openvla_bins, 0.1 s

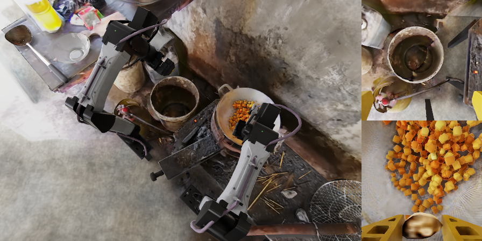R 253 45 746, 12 0 99, 91 40 -12, 33. L -80 -232 737, 34 0 94, 72 64 -26, 94. Camera 907, 0 -37 -93

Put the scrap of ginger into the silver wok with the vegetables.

131 129 139 128 128 129 0 128 128 128 128 128 128 255
